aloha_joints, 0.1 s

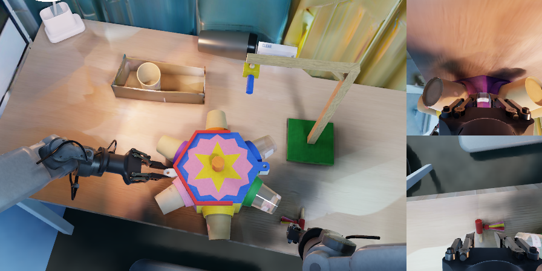R joints 38 46 -126 123 -44 -26 -42, 370 -216 57, 43 0 -90, 10 99 4, 38. L joints 12 -37 63 -68 132 25 -43, 454 146 52, 15 -85 -50, 98 18 0, 22. Camera 120 -13 1089, 40 7 -91, 18 -98 0
[0.203, -0.646, 1.096, -1.182, 2.299, 0.429, -0.758, 0.24, 0.661, 0.795, -2.199, 2.139, -0.772, -0.448, -0.726, 0.43]

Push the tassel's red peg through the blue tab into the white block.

[0.203, -0.646, 1.096, -1.182, 2.299, 0.429, -0.758, 0.00, 0.623, 0.796, -2.208, 2.146, -0.862, -0.479, -0.766, 0.42]
